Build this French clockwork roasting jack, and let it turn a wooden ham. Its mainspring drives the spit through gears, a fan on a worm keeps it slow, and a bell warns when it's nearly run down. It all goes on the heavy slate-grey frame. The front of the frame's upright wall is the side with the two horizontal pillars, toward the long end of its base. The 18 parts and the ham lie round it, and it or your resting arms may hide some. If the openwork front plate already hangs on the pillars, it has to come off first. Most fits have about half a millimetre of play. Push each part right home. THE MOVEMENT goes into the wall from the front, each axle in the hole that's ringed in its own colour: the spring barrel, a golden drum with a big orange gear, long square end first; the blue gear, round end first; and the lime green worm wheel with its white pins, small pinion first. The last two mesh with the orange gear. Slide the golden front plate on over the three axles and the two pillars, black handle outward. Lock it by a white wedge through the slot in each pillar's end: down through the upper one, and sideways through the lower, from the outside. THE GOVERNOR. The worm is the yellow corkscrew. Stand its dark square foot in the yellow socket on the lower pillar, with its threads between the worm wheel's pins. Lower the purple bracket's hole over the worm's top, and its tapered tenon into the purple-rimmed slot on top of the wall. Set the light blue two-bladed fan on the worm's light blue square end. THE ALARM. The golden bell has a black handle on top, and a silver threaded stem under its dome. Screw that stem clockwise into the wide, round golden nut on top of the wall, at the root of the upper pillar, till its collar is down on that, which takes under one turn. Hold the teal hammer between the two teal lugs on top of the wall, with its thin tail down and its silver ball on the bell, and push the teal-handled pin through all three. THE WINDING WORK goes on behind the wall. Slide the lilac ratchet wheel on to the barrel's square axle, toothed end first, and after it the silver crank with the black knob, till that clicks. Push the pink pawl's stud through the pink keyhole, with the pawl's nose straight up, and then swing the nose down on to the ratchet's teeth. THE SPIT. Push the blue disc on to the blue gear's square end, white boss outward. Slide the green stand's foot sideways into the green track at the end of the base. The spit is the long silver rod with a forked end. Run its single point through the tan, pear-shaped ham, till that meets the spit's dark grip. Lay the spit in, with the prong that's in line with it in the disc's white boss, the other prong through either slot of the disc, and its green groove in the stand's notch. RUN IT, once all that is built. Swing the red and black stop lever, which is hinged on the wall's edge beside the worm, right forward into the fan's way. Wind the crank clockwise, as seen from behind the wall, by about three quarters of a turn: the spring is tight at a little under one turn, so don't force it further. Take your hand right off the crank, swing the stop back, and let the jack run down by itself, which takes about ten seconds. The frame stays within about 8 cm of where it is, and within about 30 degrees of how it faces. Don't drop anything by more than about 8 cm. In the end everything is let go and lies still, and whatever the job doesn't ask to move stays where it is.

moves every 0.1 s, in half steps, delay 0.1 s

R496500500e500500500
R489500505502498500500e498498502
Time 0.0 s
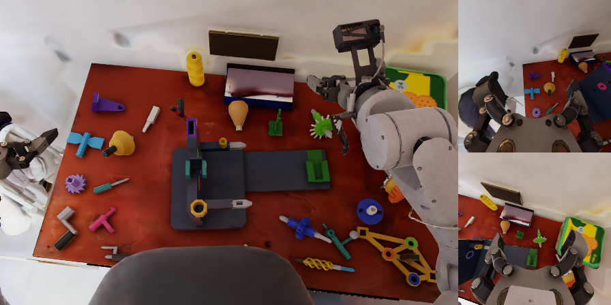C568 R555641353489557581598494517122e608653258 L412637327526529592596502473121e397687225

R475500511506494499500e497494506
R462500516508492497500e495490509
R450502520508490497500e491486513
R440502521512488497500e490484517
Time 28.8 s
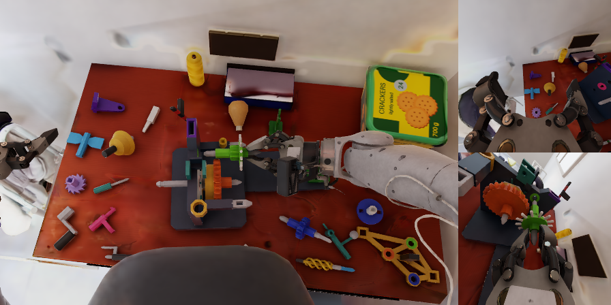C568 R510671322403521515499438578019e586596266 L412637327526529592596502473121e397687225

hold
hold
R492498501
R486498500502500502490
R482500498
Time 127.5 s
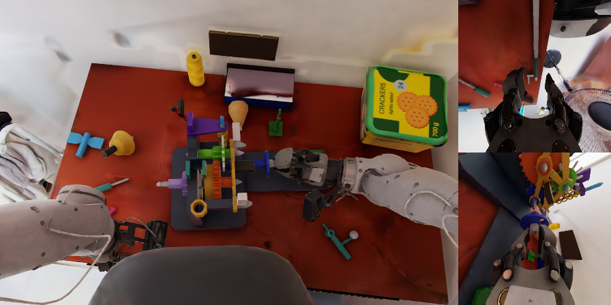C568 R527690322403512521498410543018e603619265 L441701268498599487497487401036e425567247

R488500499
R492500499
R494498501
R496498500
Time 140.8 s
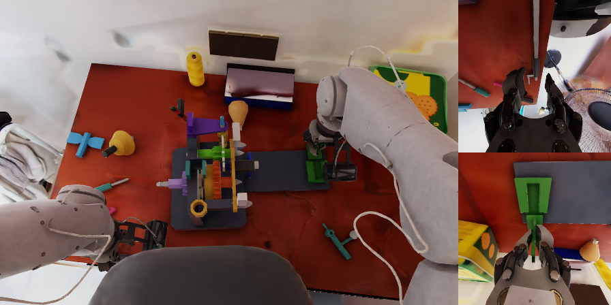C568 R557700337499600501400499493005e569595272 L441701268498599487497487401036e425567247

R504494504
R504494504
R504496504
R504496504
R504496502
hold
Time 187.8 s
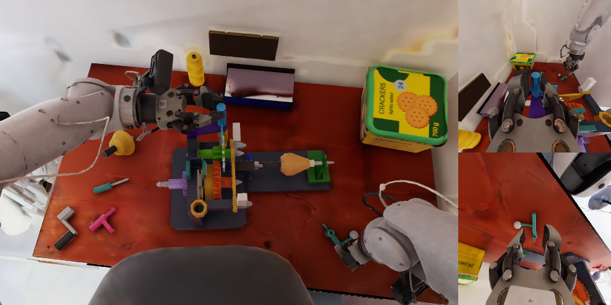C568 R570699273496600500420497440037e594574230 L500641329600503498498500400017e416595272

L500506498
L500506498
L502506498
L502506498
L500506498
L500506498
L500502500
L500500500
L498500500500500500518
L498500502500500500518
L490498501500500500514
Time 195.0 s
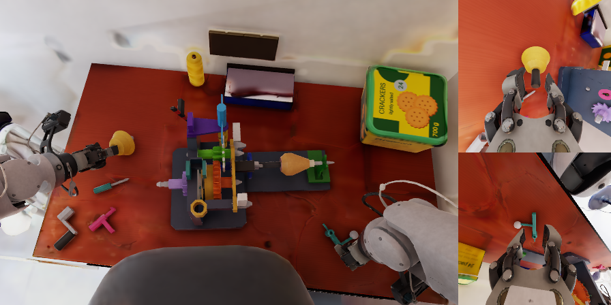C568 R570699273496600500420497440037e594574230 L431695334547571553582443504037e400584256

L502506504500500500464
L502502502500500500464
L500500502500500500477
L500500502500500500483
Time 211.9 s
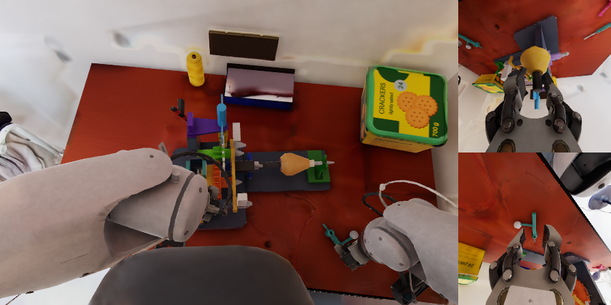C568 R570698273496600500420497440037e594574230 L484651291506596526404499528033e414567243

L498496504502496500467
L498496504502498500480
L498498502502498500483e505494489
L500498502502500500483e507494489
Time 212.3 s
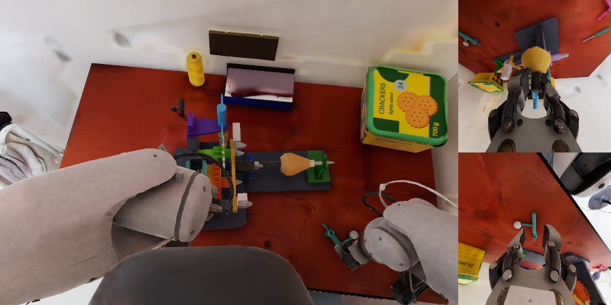C568 R570698273496600500420497440037e594574230 L484650290505596526403499524018e417565240

L498498502502500500483
hold
hold
hold
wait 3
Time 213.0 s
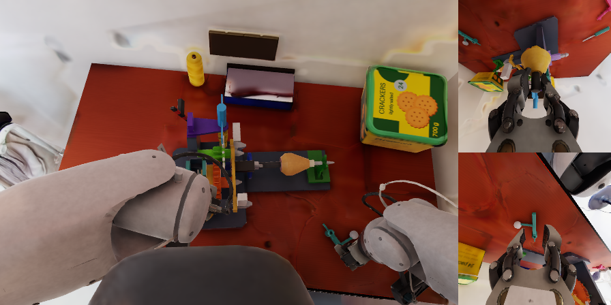C568 R570698273496600500420497440037e594574230 L484650291506596527403499524018e417564239

L500500500500504500490
L502500500500510500490
L500500500500524500490
L500502500500534500490e491500495
L500502500498536500490e488502497
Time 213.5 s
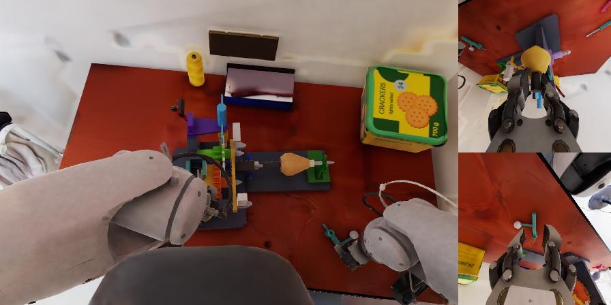C568 R570698273496600500420497440037e594574230 L484650291509596526407499536018e416564238

L500500498500538500490
L500500498500538500490
L500502498498538500490
L500502498498538500490
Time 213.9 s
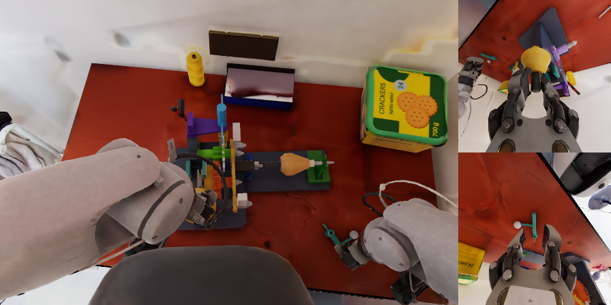C568 R570698273496600500420497440037e594574230 L484650292515596523421498561018e413565239

L500500500498538500490
L498500500498540500490
L498502500500540500490
L498502500500538500490
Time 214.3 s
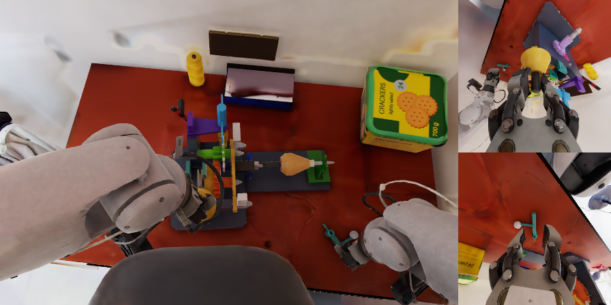C568 R570698273496600500420497440037e594574230 L485651293521596517441499581018e410568241

L498502500498538502490
L498500500498538502490e483522526
L498500500500538500490e481524526
L498502500500538500490
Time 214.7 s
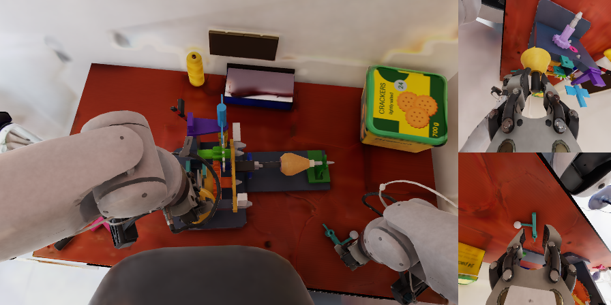C568 R570698273496600500420497440037e594574230 L486651293524596510467498594018e408571245

L498502500498538500490
L498502500498538500490
L498500500500540500490
L498500500500540502490
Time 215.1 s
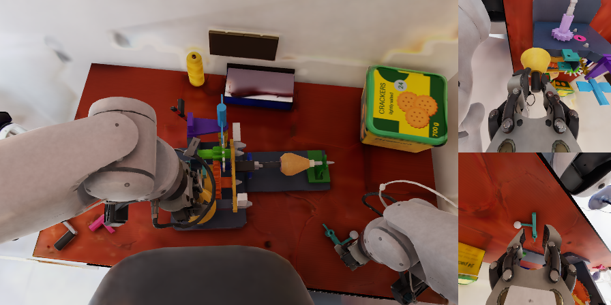C568 R570698273496600500420497440037e594574230 L486651293527596503495499600018e406574249

L498502500500538502490
L500500502500532500490
L500500502500526500490e493526527
L500500502500514500517e492524521
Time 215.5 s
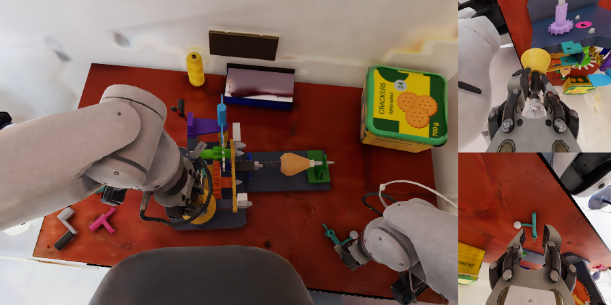C568 R570698273496600500420497440037e594574230 L487651293526597496520499598018e406577252

L500500502500504500517
L500500500500494500514
L498500500500488500500
L498500498500476500500
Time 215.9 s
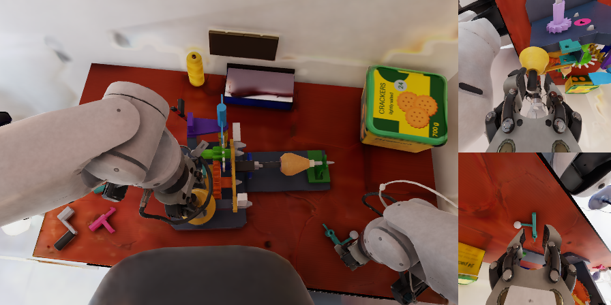C568 R570698273496600500420497440037e594574230 L487651294526596496520498598033e405579254

L498500498500466500500
L498500496498464502500e495496489
L498500496498462502500e495496490
L500500496500464500500
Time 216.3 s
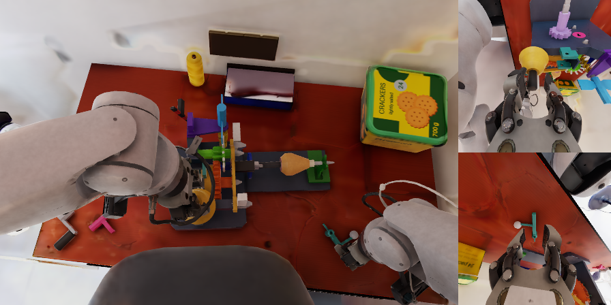C568 R570698273496600500420497440037e594574230 L486651294526596503494499600033e404577252

L500500496500464500500
L498502496500464500500
L498502496500464500500
L497502494498462500500
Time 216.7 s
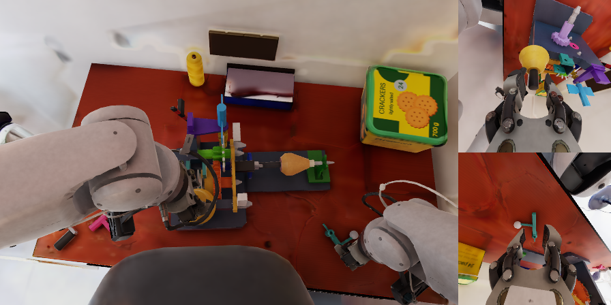C568 R570698273496600500420497440037e594574230 L486651294525596511467498594033e404575249

L499502494498462502500
L500502496500464502500
L500502496500464500500
L498502496500464500500
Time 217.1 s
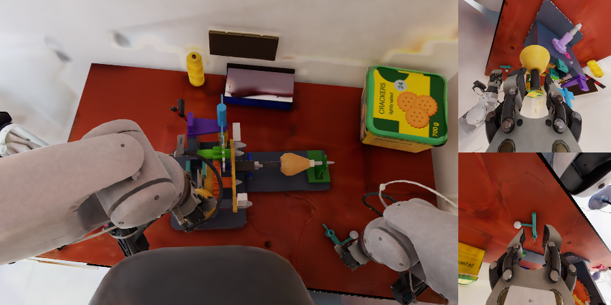C568 R570698273496600500420497440037e594574230 L485651293521596517441498581033e406573246

L500502496498464502500
L499502494498464502500e510496503
L502500496500462500500e508498503
L503502494500464498500
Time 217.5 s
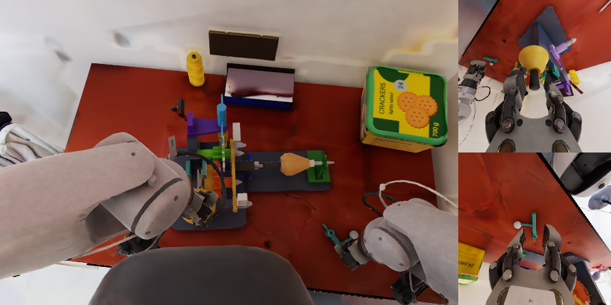C568 R570698273496600500420497440037e594574230 L484651293515596523420498560033e408571245

L501502494498464500500
L501502494498464500500
L504500496500466500500
L504500496500474500500e526480483
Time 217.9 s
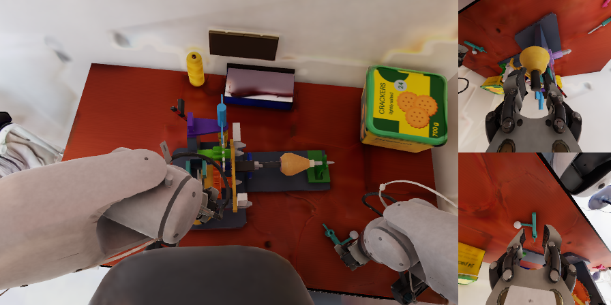C568 R570698273496600500420497440037e594574230 L483651291508596526406498535033e411569245

L506500497500482498500e530476477
L500498502500490500467
L500500500498496500467
L500500496498500500480e514488484
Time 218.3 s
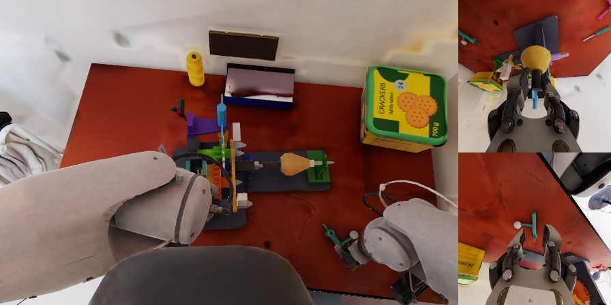C568 R570698273496600500420497440037e594574230 L484651291505596527403499524019e415566242

L502500496498500500483e512488485
L500500498500500500483
L502502496500500500483
hold
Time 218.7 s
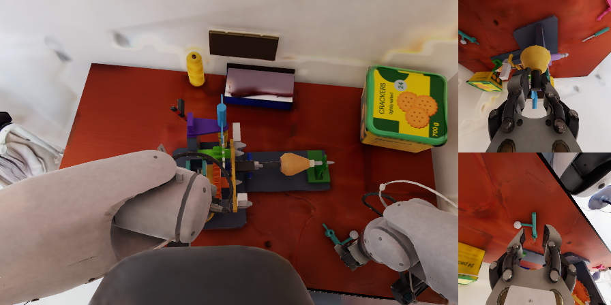C568 R570698273496600500420497440037e594574230 L484651291505596527403499523018e416565241

hold
hold
hold
hold
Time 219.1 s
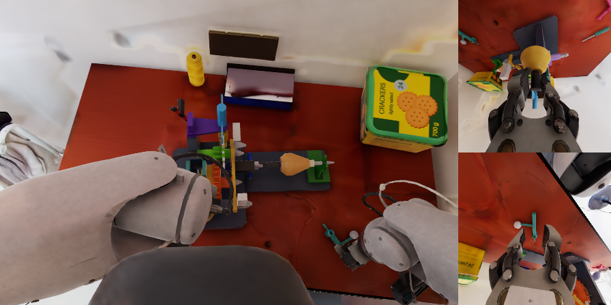C568 R570698273496600500420497440037e594574230 L484651291505596527403498523018e416565241

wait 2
L500500500498506500490
L500500500498512500490
L500500502498524500490
L500500502498532500490e497496492
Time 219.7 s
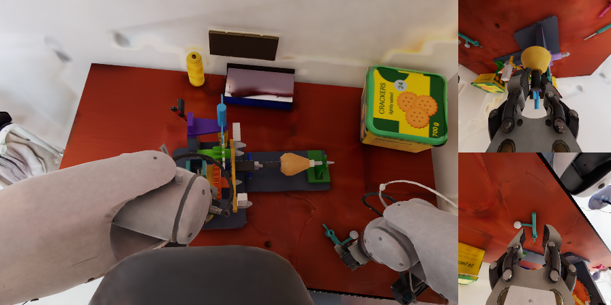C568 R570698273496600500420497440037e594574230 L484651291507596526406498533018e416565240

L500500504498536502490e495498494
L500498504500538502490
L501498506500540502490
L501498506500540500490
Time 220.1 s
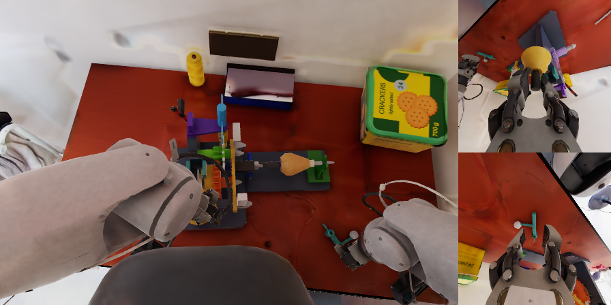C568 R570698273496600500420497440037e594574230 L485651292513597521419498559018e414566241

L501498506500538500490
L501498506500538500490
L500498504500538500490
L500498504502538498490
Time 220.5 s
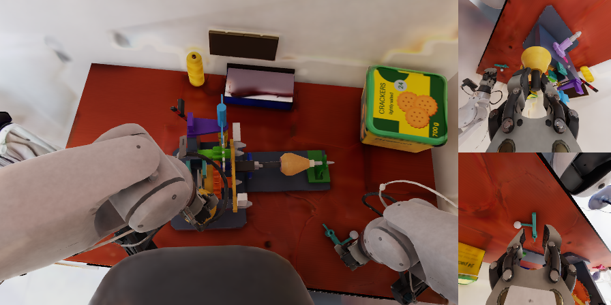C568 R570698273496600500420497440037e594574230 L485651292518597517437498578018e412568242

L500498504502538498490
L502500504500538500490
L502500504500538500490
L502500504500538498490e483524526
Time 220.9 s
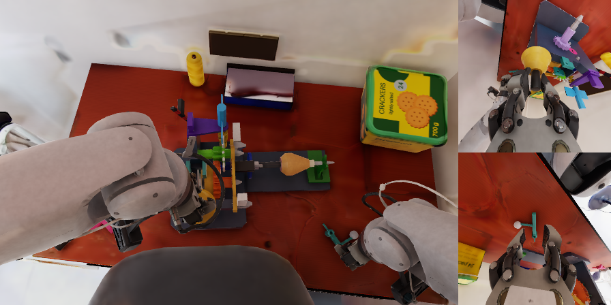C568 R570698273496600500420497440037e594574230 L486651293522597511463498593018e410570245

L502500504500538498490e483526526
L502500504500540498490
L500500502502538498490
L500500502502536500490
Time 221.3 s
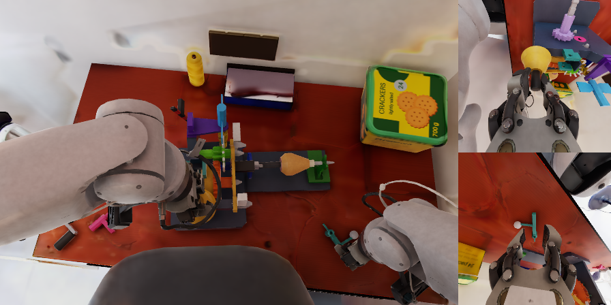C568 R570698273496600500420497440037e594574230 L487651293524597503491499600018e407574250

L500500500500500500490
L500500500500500500490
L500500500500510500490
L500500502
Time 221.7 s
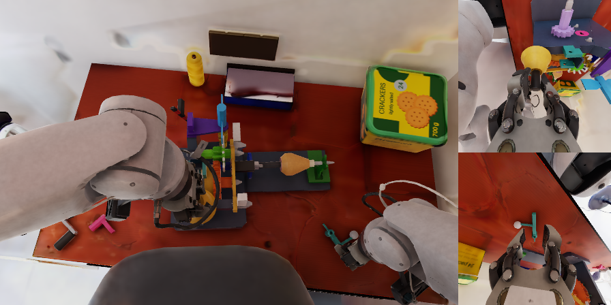C568 R570698273496600500420497440037e594574230 L488651293525597501500498600018e407575251

hold
hold
hold
R500516500
R500534500
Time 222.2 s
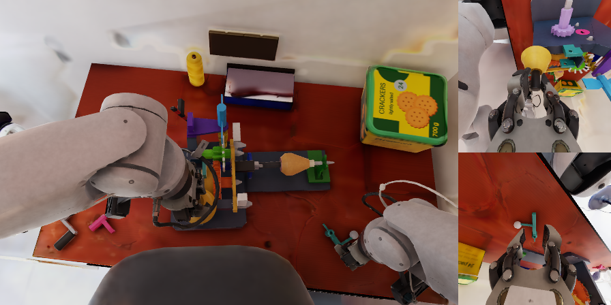C568 R570699273497600500420497440037e594574231 L488651293525597501502499600018e407575251

R500544496 L500500502502500500516
R500544496 L500500502502498500516
R500536496498500500491 L500494502500492500513
R498530498498500500491 L500486502500484500500
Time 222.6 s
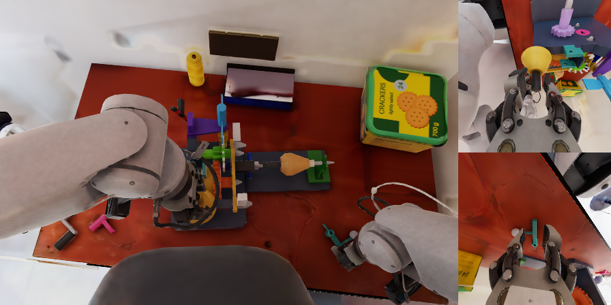C568 R570706273497600500420498440035e595577238 L488651293525597501501499600031e407575251

R498516500500498500467 L500476504502474500500
R500506500500500500471 L498474504502470498500
R500502500500500500484 L498478502502478500500
R500502500500500500492 L496482502500482500500
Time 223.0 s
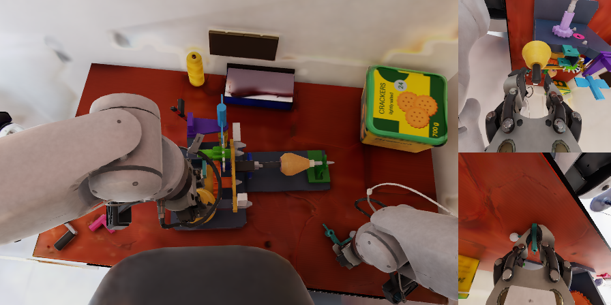C568 R570709273497600500420498440010e595579241 L488647293525597505484499599032e407573248

R500502500500500500492 L498484502500482500500
R500502498500500500492 L498486504502482500500
L498486504502484500500
L498490502502488500500
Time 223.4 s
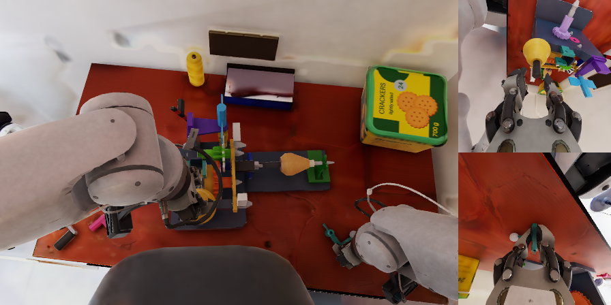C568 R570709273497600500420498440010e595579241 L487644293524597508472499596032e407572246

L498490502500490500500
L498490502500488500500
L498492504502492500500
L498496502
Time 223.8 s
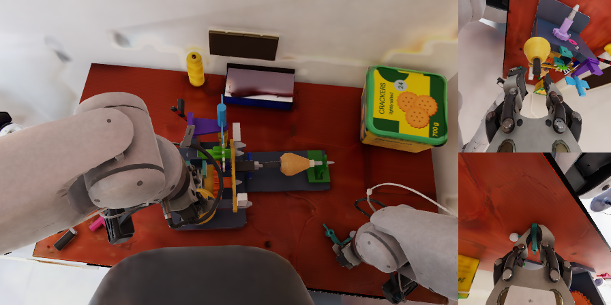C568 R570709273497600500420498440010e595579241 L487642293524597510466499594032e408571245

hold
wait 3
R498482500 L484484502498494500500
R500464500 L472468501496488500500
R489444507496504504492 L458486505492478499500
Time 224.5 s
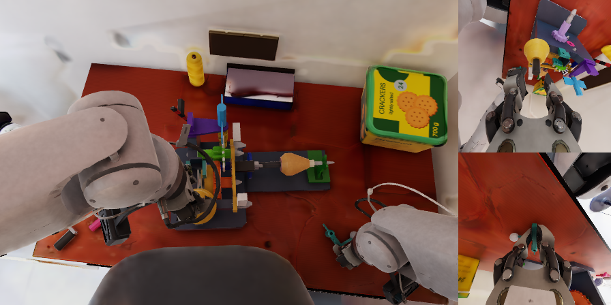C568 R570707272497600499420497440010e595578239 L485640292523597510463500593032e406571243

R479434514495510507492 L450514505488470497500
R484454520498506504492 L464520502488478499500
R474460523495510507492 L468518501490482499500
R458454521487516511492 L464520504490478499500
